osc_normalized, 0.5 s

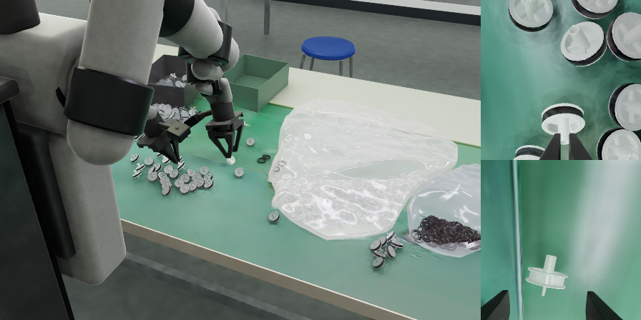R 499 -54 29, -11 -25 -96, 99 5 -13, 40. L 405 57 29, 16 -40 -90, -94 21 -26, 4. Camera -441 -506 692, 76 34 -55, 41 -91 0

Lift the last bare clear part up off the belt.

[-0.010, -0.018, -0.092, -0.003, -0.001, -0.012, 0.13, 0.000, 0.000, 0.000, 0.000, 0.000, 0.000, 1.00]
